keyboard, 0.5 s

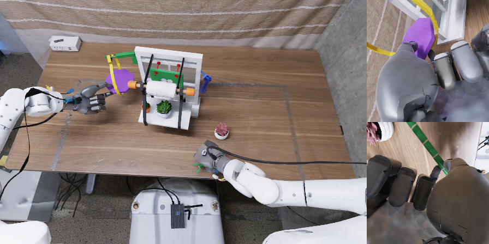R 85 901 267, 11 99 7, 48 1 -88, 8, tips -32 -156 228, -28 -170 228, -14 -149 135, 6 -152 126, 27 -155 120. L -298 788 555, 89 1 46, 2 100 -5, 26, tips -40 148 231, -40 181 231, -9 138 133, 10 140 129, 36 142 125. Camera 947, 0 89 45, 100 0 0

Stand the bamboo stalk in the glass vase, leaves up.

R> d3 r69 w62 k8 e5 j16 x8 L> a42 r4 s32 e1 j1 z2
